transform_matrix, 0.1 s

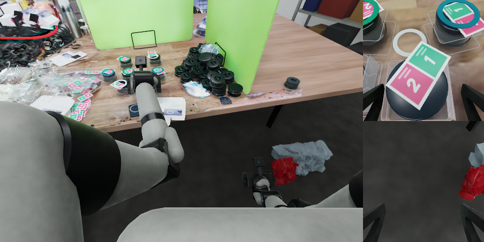R 490 -292 -314, 75 -11 -65, 0 -98 18, 90. L 729 218 31, 79 5 -61, 7 -100 1, 89. Base. Camera 63 59 491, 70 1 -72, 0 -100 0
right matrix: 0.658 0.005 0.753 0.490 0.139 -0.984 -0.115 -0.292 0.740 0.180 -0.648 -0.314; gripper: 0.090
left matrix: 0.608 0.069 0.791 0.729 0.051 -0.998 0.048 0.218 0.793 0.012 -0.610 0.031; gripper: 0.089
base: 0.000 0.000 0.000

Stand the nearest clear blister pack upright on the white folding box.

right matrix: 0.658 0.006 0.753 0.490 0.140 -0.984 -0.115 -0.292 0.740 0.181 -0.647 -0.314; gripper: 0.089
left matrix: 0.608 0.069 0.791 0.735 0.051 -0.998 0.048 0.219 0.793 0.012 -0.610 0.027; gripper: 0.090
